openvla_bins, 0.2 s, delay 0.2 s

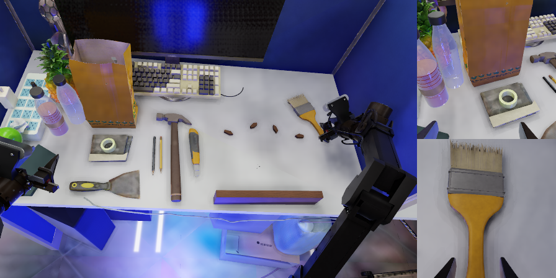R 408 -55 993, -28 -24 93, 89 -43 16, 34. L -392 40 683, 23 -58 78, 95 29 -6, 61. Camera 846, 10 -51 -86

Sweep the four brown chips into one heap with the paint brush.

127 128 133 127 126 129 99 128 128 128 128 128 128 177
